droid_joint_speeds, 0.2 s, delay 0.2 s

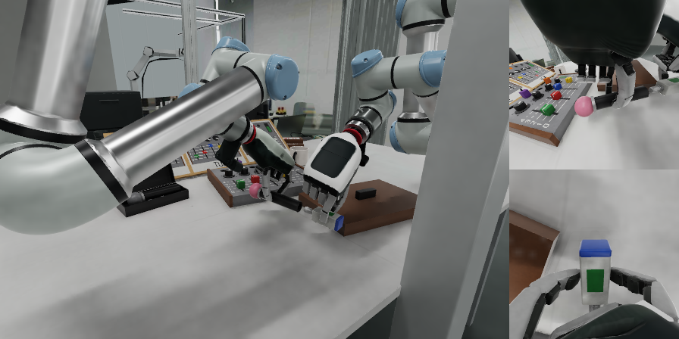R joints -5 -49 124 -238 -92 184, 47 51 71, 17 4 -99, -25 97 0, 31, tips 27 106 205, 30 150 206, 11 102 144, -14 105 142, -31 108 141. L joints -9 -116 -133 52 93 141, 211 93 78, 1 0 -100, 25 -97 0, 29, tips -30 97 211, -32 141 212, -14 98 148, 10 103 143, 26 109 141. Camera -361 557 398, 78 -54 -31, -57 -82 0

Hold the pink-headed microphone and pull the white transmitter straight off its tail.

[0.00, 0.00, 0.00, 0.00, 0.00, 0.00, 1.00, 0.000, 0.000, 0.000, 0.000, 0.000, 0.000, 0.000, 0.000, 0.000, 0.000, 0.000, 0.000, 0.000, 0.000, 0.000, 0.02, 0.15, -0.04, -0.11, -0.02, 0.01, 1.00, 0.000, 0.000, 0.000, 0.000, 0.000, 0.000, 0.000, 0.000, 0.000, 0.000, 0.000, 0.000, 0.000, 0.000, 0.000]
